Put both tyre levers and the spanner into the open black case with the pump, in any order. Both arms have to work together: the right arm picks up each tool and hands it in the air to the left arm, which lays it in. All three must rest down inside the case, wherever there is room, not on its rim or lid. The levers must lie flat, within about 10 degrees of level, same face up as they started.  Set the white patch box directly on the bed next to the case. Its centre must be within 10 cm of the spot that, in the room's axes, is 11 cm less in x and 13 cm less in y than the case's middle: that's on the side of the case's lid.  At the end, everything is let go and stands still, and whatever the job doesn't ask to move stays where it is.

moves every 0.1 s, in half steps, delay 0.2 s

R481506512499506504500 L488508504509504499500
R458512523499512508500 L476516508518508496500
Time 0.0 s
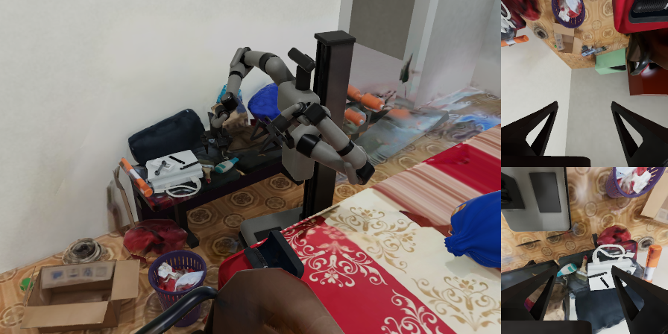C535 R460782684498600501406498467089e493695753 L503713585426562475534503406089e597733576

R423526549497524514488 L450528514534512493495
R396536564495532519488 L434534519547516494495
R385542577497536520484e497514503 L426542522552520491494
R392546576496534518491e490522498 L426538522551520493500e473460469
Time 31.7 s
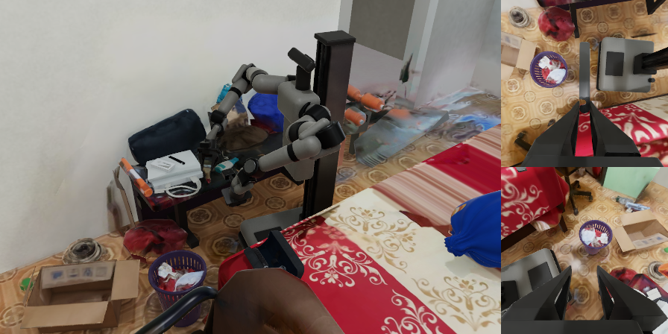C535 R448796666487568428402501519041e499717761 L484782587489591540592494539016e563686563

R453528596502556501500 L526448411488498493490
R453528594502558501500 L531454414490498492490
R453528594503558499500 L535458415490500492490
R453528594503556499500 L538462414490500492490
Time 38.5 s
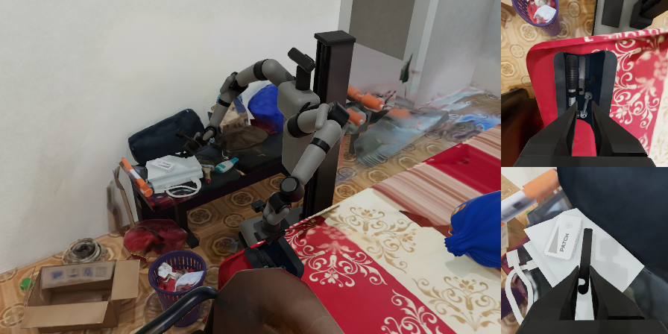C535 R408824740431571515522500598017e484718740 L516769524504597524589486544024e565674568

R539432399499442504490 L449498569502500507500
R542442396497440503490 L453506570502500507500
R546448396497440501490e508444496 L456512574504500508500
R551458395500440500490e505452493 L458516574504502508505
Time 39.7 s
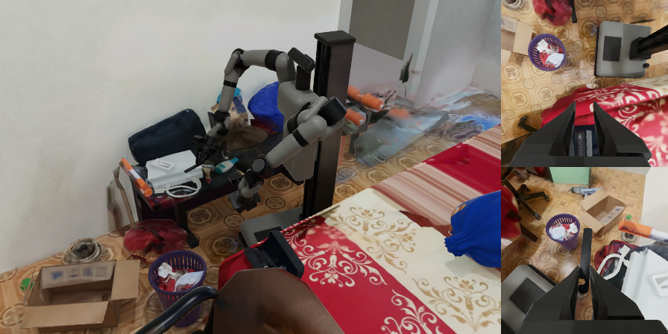C535 R438798681459569440417500556017e488692742 L491775571493594535592492538030e563672569

R559482396500438500490 L462526580506500506500
R560482398500438500490 L464528581508500507500
R557484402500440500490e478506467 L468532582509500505500
R554486405502440501490e475510463 L469532578509498505505
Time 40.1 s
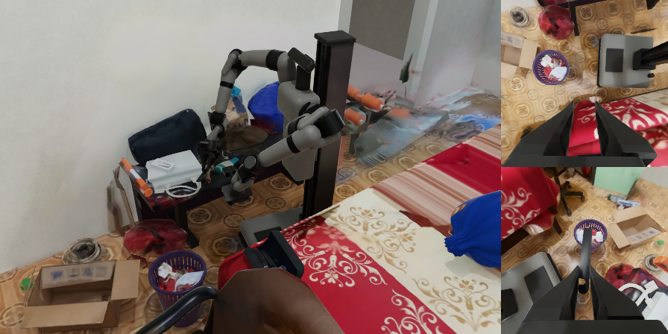C535 R449795662487568428402501519017e485691737 L483778588489591539593496536035e561680565

R553484402500440500490 L471534579509500505505
R557492412503444499490 L477534570506500502505
R546488419502448501490 L475532563503500503500
R532490441501462503490 L479522541
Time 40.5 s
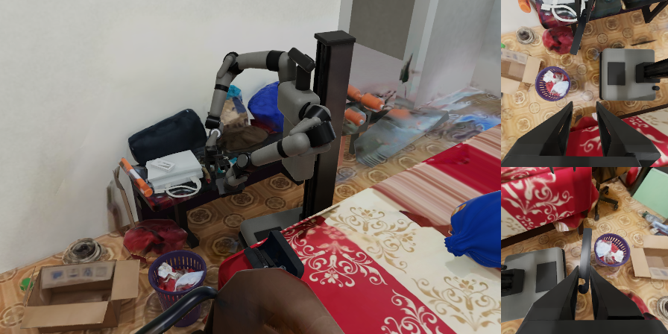C535 R460792643517567428402501479017e480692729 L476782605485588546594498535039e554688563

R520494463501476503490 L487518525501498503500
R511500487502488501490 L489510507
L492504499
L492500497
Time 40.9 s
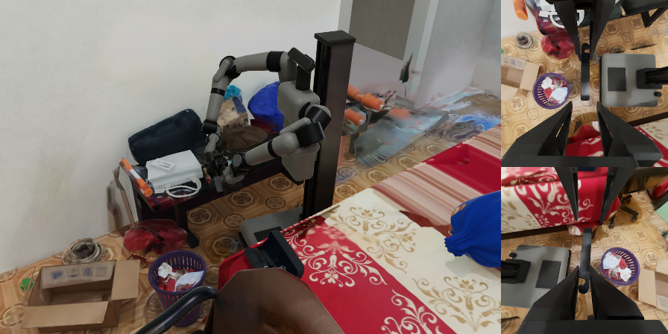C535 R467790632532568433409501458017e477694721 L473786613484587547594498534040e547689565

L491498497
L492498497
L491498497
L494500498
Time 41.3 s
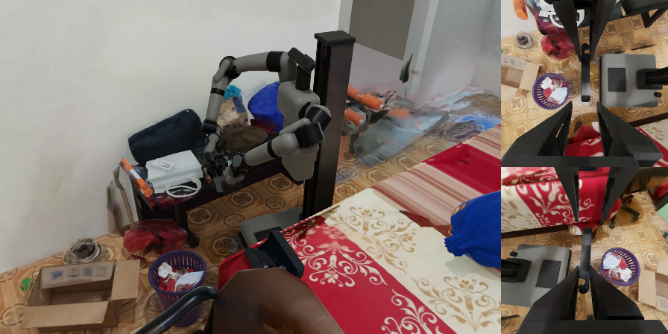C535 R467790632532568434410501457017e477694721 L473786613484587547594498535040e547690565

L497500497
hold
hold
L500516511500500500495
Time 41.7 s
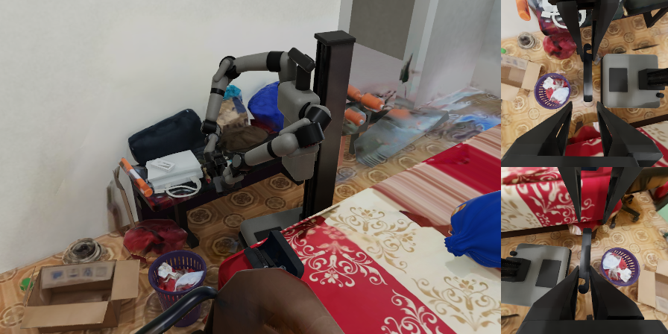C535 R466790632532568434410501456017e477694721 L472786613483587547594500535040e546690565

L501532522500500500495
L504534525
L504528518
L499512508500500500464
L499504504500500500464
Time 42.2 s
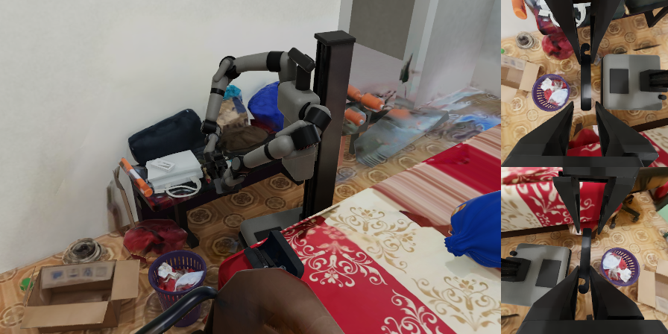C535 R466790632532568434410501456017e477694721 L472791616483587547593500536036e543692565

L499500502500500500478
L500500500500500500484
L500500500500500500484
L500500500500500500484
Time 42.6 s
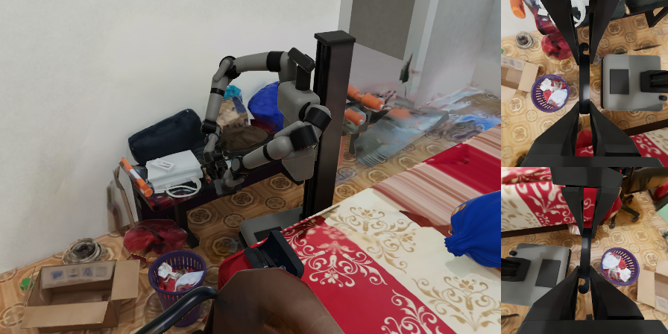C535 R466790632532568434410500456017e477694721 L472792617483587547593500536016e542693566

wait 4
R500500500500500500527
R500500500500500500527
R502500501500500500523
hold
hold
hold
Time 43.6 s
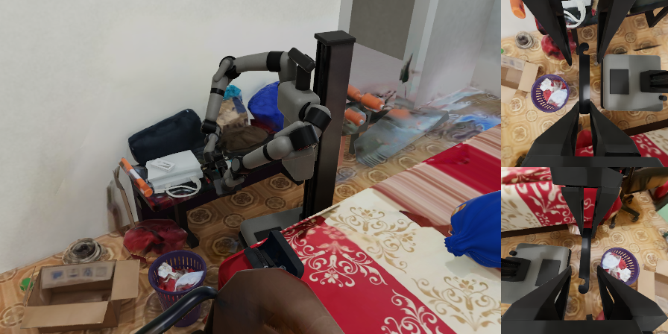C535 R466790632532568434410500456042e477693721 L472792617483587547593500536016e543693565

hold
R490500522 L505498485
R480502544500504500500 L511498470
R456506574501524498505 L522488440499500497490
R439516597503542497505 L530476424497500497490
R433520597503556497508 L528460417495498496490
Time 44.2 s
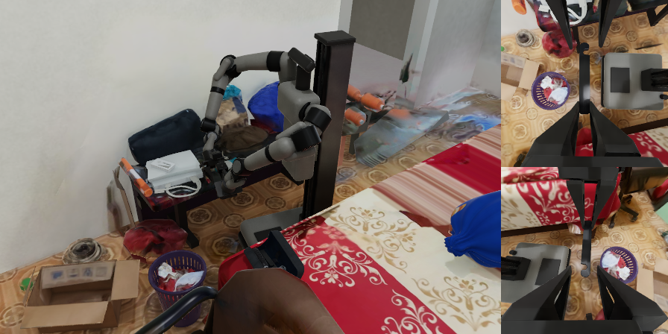C535 R464790637531568433409500458043e478693724 L473792612483587546593499536016e546692565

R438520582501560498506 L526448422495500496490
R447524575501562496509 L524444423493500495490
R449526577502562494506 L524444422493498495490
R445526582503562497508e520516544 L524442423491500495490
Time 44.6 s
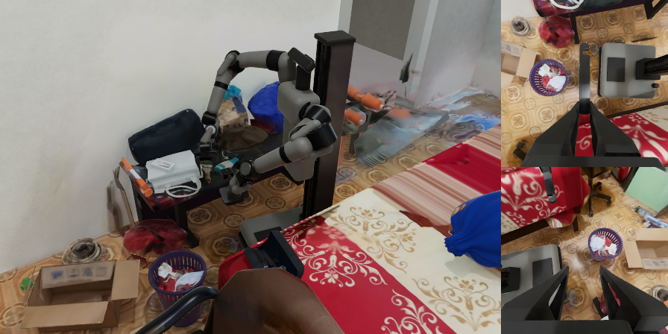C535 R450792654505569428400501494052e483692734 L481787595487589543593496538016e557688563

R445526582503560497506e518518538 L522440423491500497490
R446526578501562496509 L520442416491500497490
R442524579501562496506 L528448412490500492490
R442524579503560497508 L529452413490500492490
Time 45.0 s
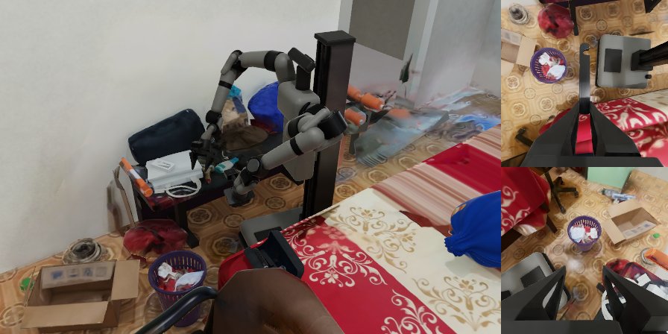C535 R438797669477571433406502535061e486694741 L487778581490591539592493539016e564679565

R442524579503560497506 L533456416490500492490
R440524584503562497509 L538460414492498493490
R441526587503562497506 L538462414492498493490
R443526586505562498507 L540468412492500493490
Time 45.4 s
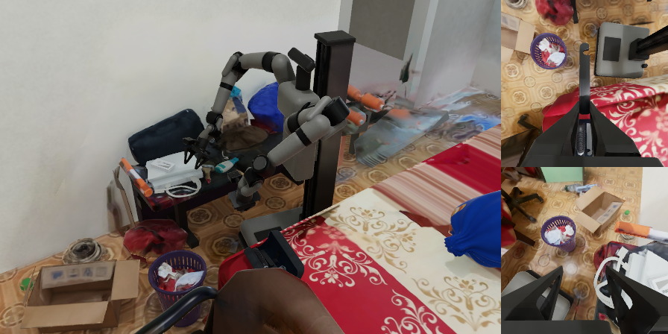C535 R427800683453572448428503570071e487697743 L493769564494594534591491540016e566670570

R443526586503562497505 L541472415492500493490
R442528583503560497506 L547482413495498492490
R442528583503560497500 L548488413496500494490
R443530588503562499507 L550498414498500495490
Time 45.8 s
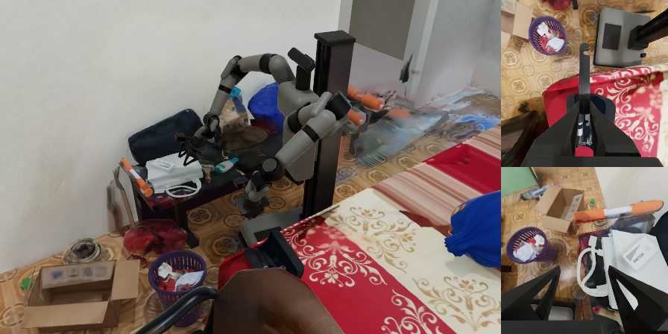C535 R414804700438574474464502593079e485702742 L500764546497596529590489542016e567668571

R439524586504558501506 L555510420500498494490
R426524586501556503506 L553526430
R423532589499554502500 L550536433499500496490
R455560571501546498500 L538548459
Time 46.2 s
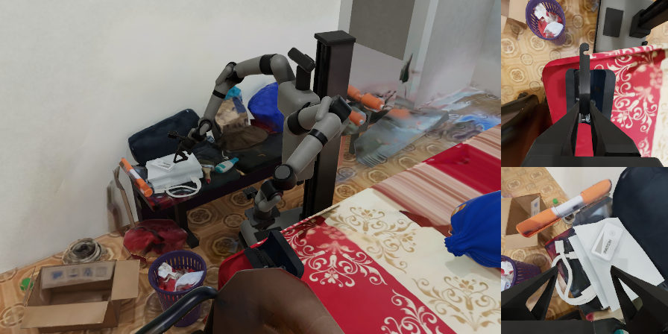C535 R402811719434575503505500600087e480707733 L509762528499597526590489543016e567671569

R491586548502538494500 L526556482
R509576510500524494500 L510542497
R510552491497514497500 L504530499
R506528496498508499500 L501518498
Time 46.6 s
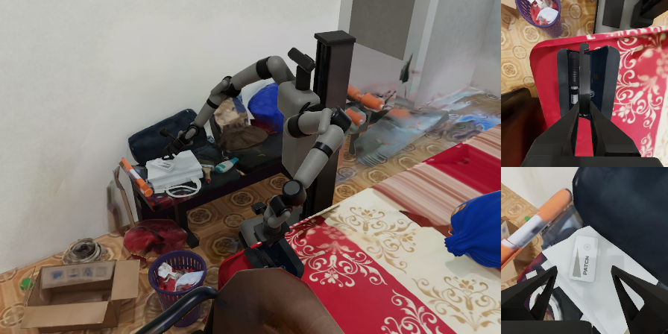C535 R391819733437574523534499594089e476719723 L516770520502597526589487543016e567678566

R504516508 L498514499
R505512508 L500510500
R507510505 L500506500
R504506499
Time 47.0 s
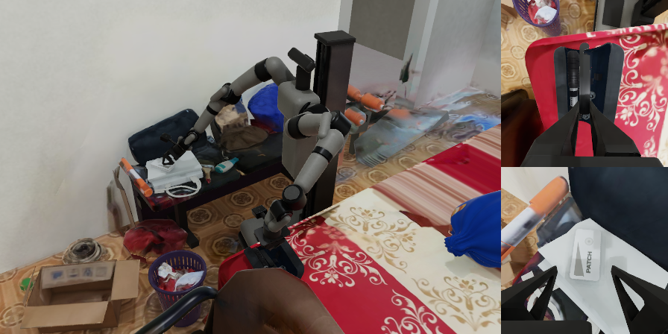C535 R392824732438574526538500593089e476724718 L517773520502596526589487543016e567681565

R504504501
R503504503
R504506501
R503504503
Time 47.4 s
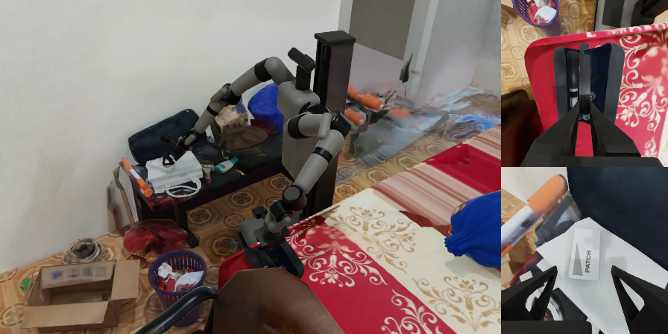C535 R392824732438574526538500592089e476725718 L516774520502596526590487542016e567681564

R502504501
hold
hold
hold
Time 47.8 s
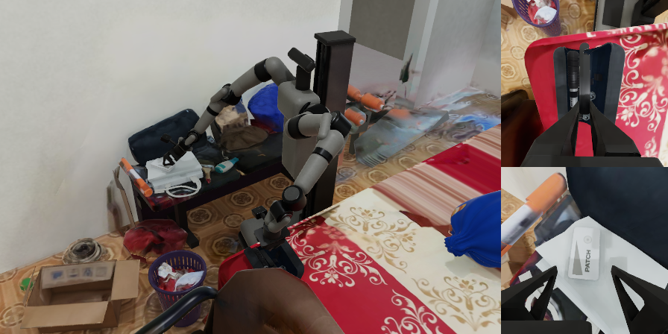C535 R392825732438574526539500592089e476725718 L516774520502596526590487542016e567681564

hold
R497520501 L504518499
R492540499 L509536499
R496554494 L516564504501498496490
R504558482 L517580506
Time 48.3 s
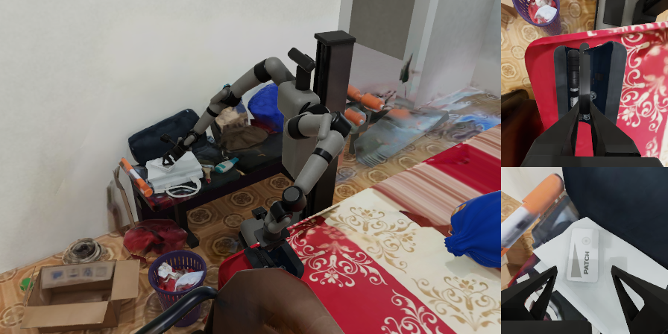C535 R391826734438574527541500591089e476727715 L517775520501597526590488542016e567683564

R508546477498496495500e492526505 L513568505
R500528487e495516532 L511548504
R496508516 L503524499
R500504517 L499514497
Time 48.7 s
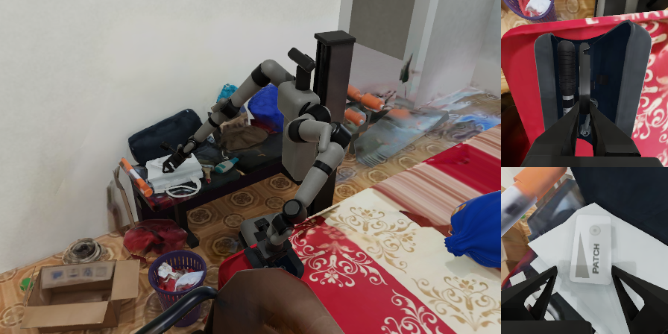C535 R391835729439575524539503592089e476736707 L519788521503596527589486543016e568690562

R503506503503498499460 L501508498500498500514
R499500497502498501460e499500491 L502504501500498500507
R498496495502498501460e496496488 L503500499500498500506
R498498495502498501460
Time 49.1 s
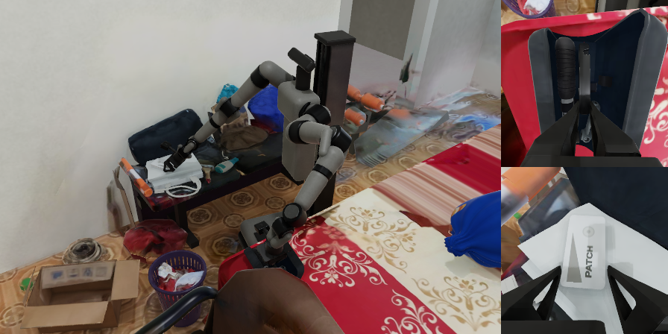C535 R391836732439575526540501592069e476738711 L519791521502596527589486543020e568692561

R495496496499498502460
R497498497499498502460
R498484499 L502484501
R499474502 L502468501
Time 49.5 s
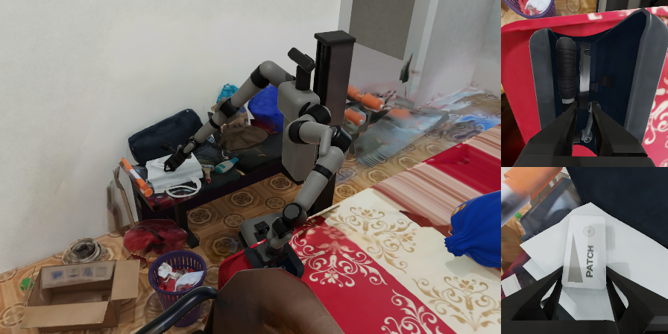C535 R391836732439575526539500592063e476737708 L519791520502596526589486543024e568692561

R494450498 L494428498
R481438487498502499490 L484396496
R481454482 L486422497
R485476488e475460510 L491466501
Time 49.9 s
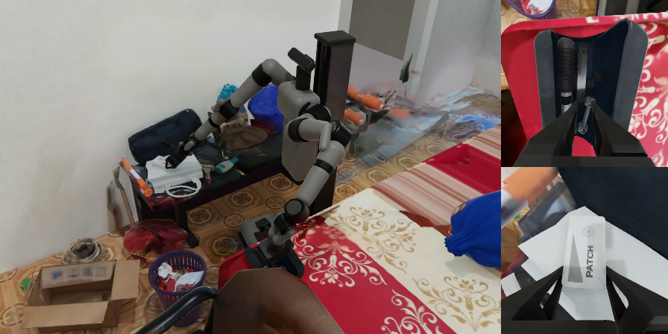C535 R392832734440576527540499592063e474733699 L520784520502596527588486545024e567688562

R500494500e480474514 L500500511
Re490488509 L502506513
R495492509 L500506513
R495492509 L500504511
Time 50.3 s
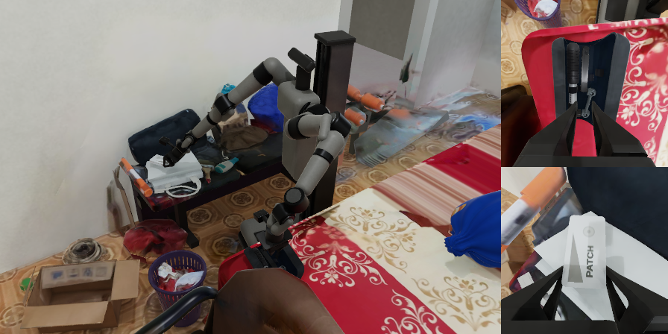C535 R391829731441577525540501592063e471727697 L518776518501597524589488545024e567682564

R496494505 L499502508
R496496501 L499500504
R496496499
R498498499
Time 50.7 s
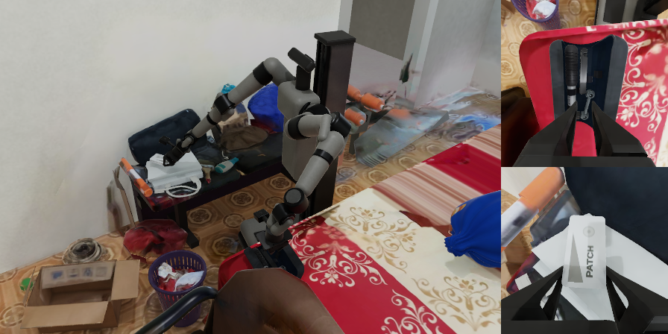C535 R391828732440576526540500592063e471727698 L518776519502597525589487544024e567682564

hold
hold
hold
R485490484500492500490 L500492494
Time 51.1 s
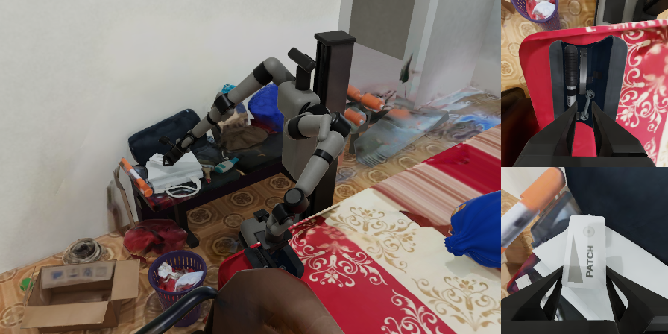C535 R390828732440576526540500592063e471727698 L518776519502597526589487544024e567682564

R469480468501484498490 L502482488
R438460435499466496490 L503462474
R416448414498456495490 L502446460
R417442400498450495490 L497436454
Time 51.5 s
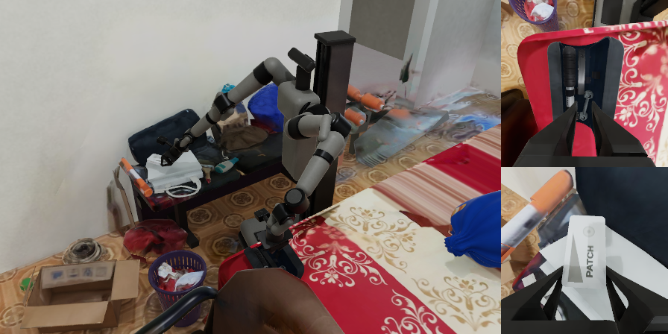C535 R386825728439576522533499594063e471726699 L519775519503596527589485543024e567682564

R434450401500450494490 L497434456
R470476402503452491490 L500442460
R492490382502450490490 L501448462
R527494356500448489490 L501464473
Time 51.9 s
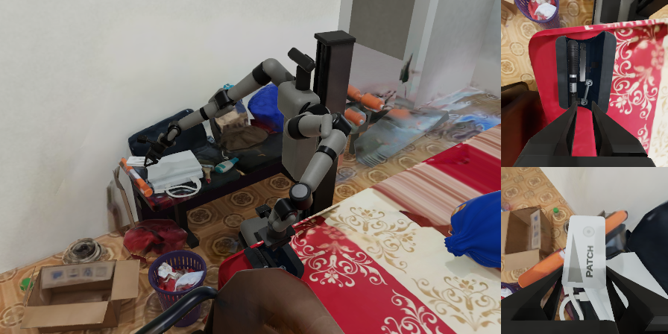C535 R369811707436577500499499600063e471727709 L520764512503596527589485543024e567683564

R543480345496448494490 L502478482
R573468380496450499490e519488590 L503494492
R589460424497458501490e524490615 L502496494
R612478449501462498490 L501498496e486492503
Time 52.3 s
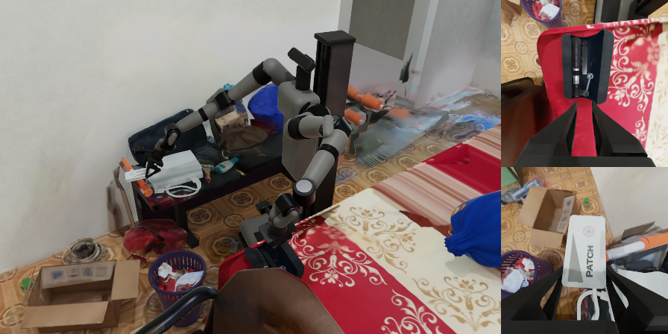C535 R376809678444580477463501593063e472727710 L520757507502596526589486543024e567684563

R626496452503462497490 L501498496e484490503
R625490443499462497490 L503496491
R618480434496464499490 L502494490
R616478433498464499490 L498496493
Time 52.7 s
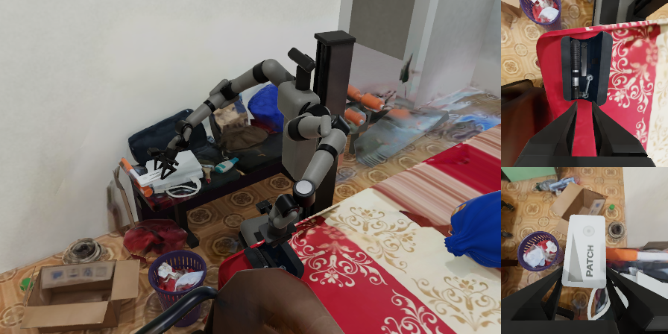C535 R397802663452579461438501578063e476723728 L520758508502596528589485543024e566683563

R614474431497462501490
R613472428497462503490
R615474429497462501490
R618476426497460501490 Le484492503
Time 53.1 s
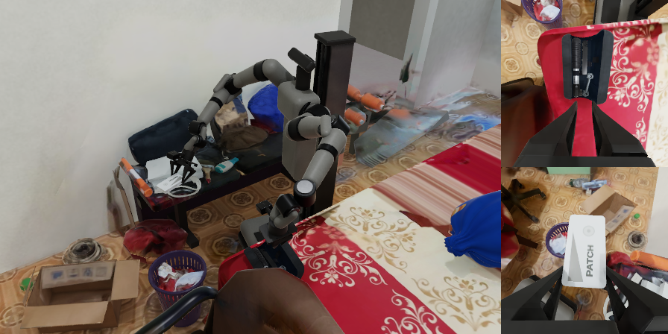C535 R420797649464578448419502559063e479719734 L520757507502596527589486543024e566683564

R619476424498460499490 Le484492503
R621480425498462499490
R624482422498462499490
R629484421499464497490e491526471
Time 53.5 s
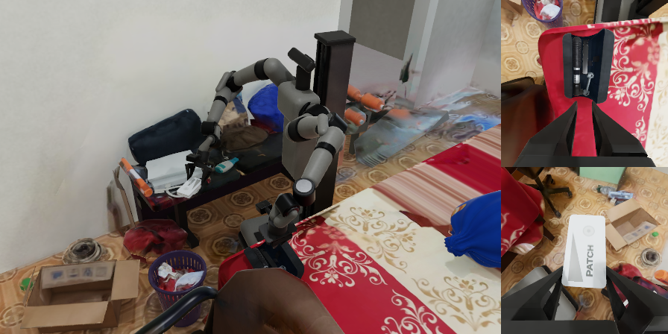C535 R442791635476576439407500537063e479717734 L520757507502596526589486543024e564682564

R626486422499466497490e490534462
R629492419497466497490
R626494422498468499490
R632496422501470498490 Le486494503
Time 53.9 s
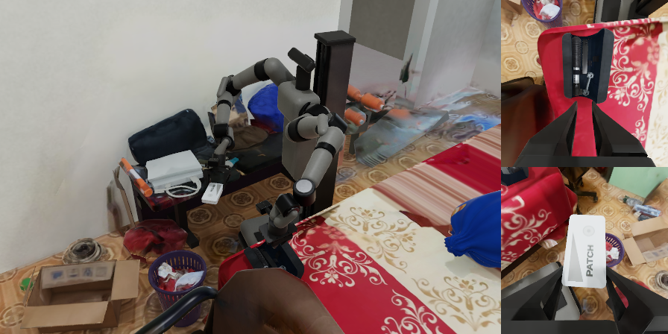C535 R465787619492574434401501513063e477720728 L520757507502596526589486543024e564682564

R629492419498472499490 Le486494503
R629496419498472499490e505562417
R628502423501474498490e513568411
R625508424503476497490
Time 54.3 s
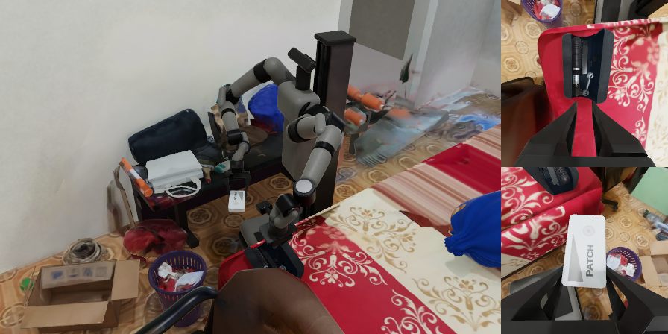C535 R489785603504573432400500493063e475727714 L520757507502596527589486543024e562681564

R627504420501478498490
R629504421501478498490e541558398
R630504422501478498490e554560398
R632504424501478496490
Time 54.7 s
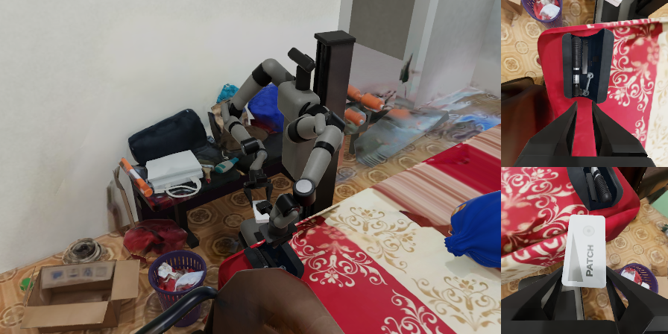C535 R512785588515574434402500478063e479737696 L520757507502596526589486543024e562681564

R632504424501476496490 Le486494503
R617514423499478497490 Le486494503
R606526426499482497490e574526420
R580540438499488496490e571530440
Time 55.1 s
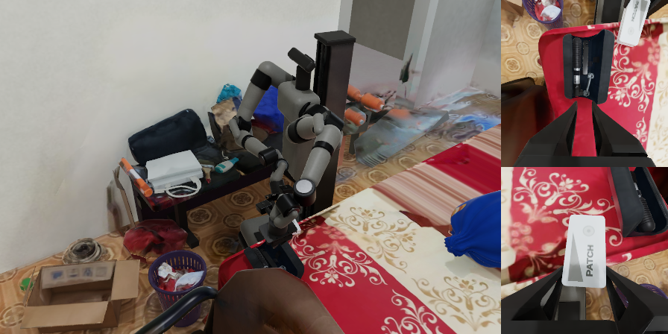C535 R534787573523574437406499465063e489744676 L520757507502596527589486543024e561681564

R565548451502492494490
R539536467501494498490
R525522479
R519510490e520516497
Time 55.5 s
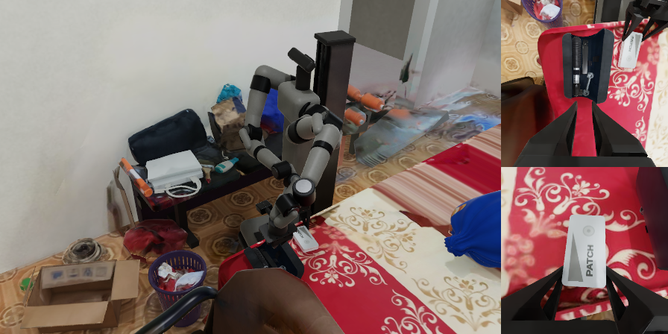C535 R546796561527574438409499459063e500747665 L520757507502596526589486543024e561681565

R515512499e518520504
R512512507504498495490
R506508506
R505504504
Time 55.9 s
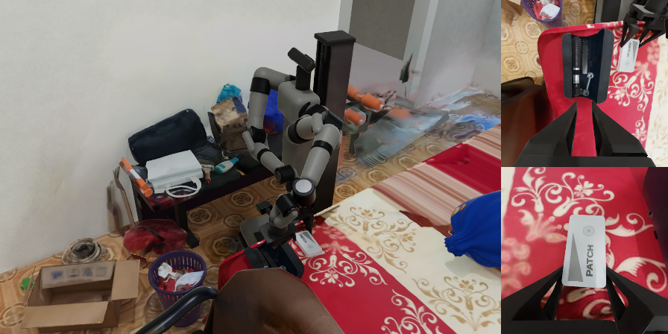C535 R549798558528573438409498458063e504749663 L520757507502596526589486543024e560681565

R505504504
R505504504
R505504504
R504502501
hold
